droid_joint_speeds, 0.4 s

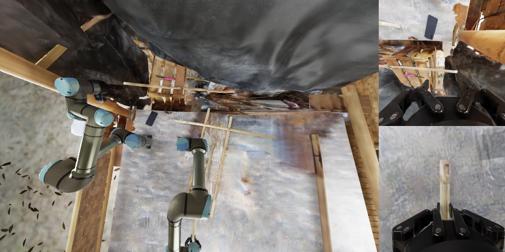R joints -90 -39 59 -110 -90 -170, -797 -344 38, 0 0 -100, 16 99 0, 27. L joints 72 -127 111 -103 -82 -16, 374 271 420, 48 0 -88, -1 100 0, 88. Camera 21 -292 1103, 15 4 -99, 6 -100 -3

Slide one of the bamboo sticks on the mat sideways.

[-0.01, 0.12, -0.23, 0.11, 0.00, -0.01, 1.00, 0.00, 0.00, 0.00, 0.00, 0.00, 0.00, 0.00]
